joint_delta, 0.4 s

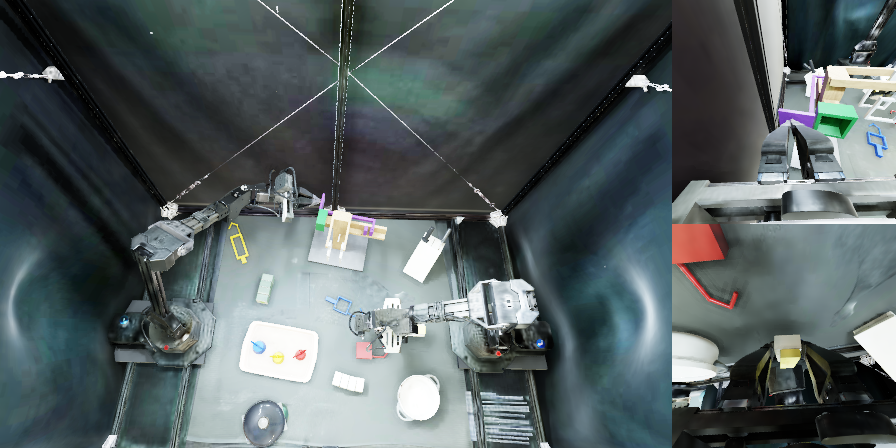R joints -1 11 27 -4 78 7, 15 -220 53, 7 -46 -89, 99 -6 10, 36. L joints 61 19 12 -95 52 119, 379 57 190, 8 -96 -25, -100 -8 -1, 0. Camera -205 21 1227, 44 -2 -90, 1 -100 3

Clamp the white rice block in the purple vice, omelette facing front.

R481434488421493660497 L468520475492477486500
